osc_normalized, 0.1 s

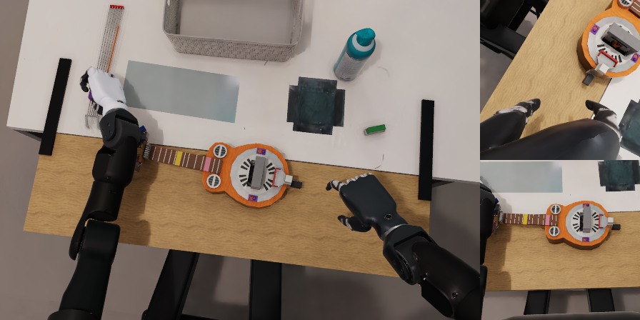R 413 -221 151, -10 34 -93, 86 51 9, 57, tips -17 85 170, -16 161 178, -33 104 137, -39 104 115, -53 104 115. L 612 370 39, -10 50 -86, 99 3 -10, 18, tips 42 111 146, 41 158 145, 50 116 106, 63 116 91, 86 113 82. Camera 297 -33 1038, 20 3 -98, 14 -99 0

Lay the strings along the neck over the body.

[0.000, 0.000, 0.000, 0.000, 0.000, 0.000, -0.83, 0.000, 0.000, 0.000, 0.000, 0.000, 0.000, 0.000, 0.000, 0.000, 0.000, 0.000, 0.000, 0.000, 0.000, 0.000, -0.004, 0.000, 0.050, -0.001, 0.003, 0.003, 1.00, 0.000, 0.000, 0.000, 0.000, 0.000, 0.000, 0.000, 0.000, 0.000, 0.000, 0.000, 0.000, 0.000, 0.000, 0.000]
